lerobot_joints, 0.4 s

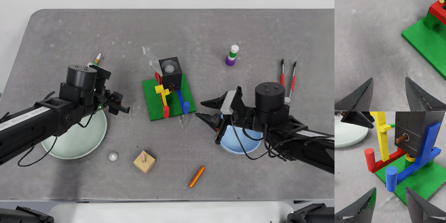R joints 17 82 30 22 -42 -21, 308 -88 114, 41 81 -43, 89 -46 -1, 35. L joints -19 86 45 -4 4 5, 373 167 90, 63 -27 -73, -42 -91 -3, 35. Camera -9 14 713, 46 -1 -89, -1 -100 0
{"right_j1.pos": 17.4, "right_j2.pos": 82.4, "right_j3.pos": 29.9, "right_j4.pos": 22.4, "right_j5.pos": -41.9, "right_j6.pos": -21.1, "right_grip.pos": 41, "left_j1.pos": -19.3, "left_j2.pos": 86.3, "left_j3.pos": 44.9, "left_j4.pos": -3.6, "left_j5.pos": 3.6, "left_j6.pos": 5.3, "left_grip.pos": 42}

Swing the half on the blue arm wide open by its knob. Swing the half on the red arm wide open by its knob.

{"right_j1.pos": 17.4, "right_j2.pos": 82.4, "right_j3.pos": 29.9, "right_j4.pos": 22.4, "right_j5.pos": -41.9, "right_j6.pos": -21.1, "right_grip.pos": 40, "left_j1.pos": -30.5, "left_j2.pos": 80.9, "left_j3.pos": 39.9, "left_j4.pos": 0.8, "left_j5.pos": -0.5, "left_j6.pos": 0.8, "left_grip.pos": 43}
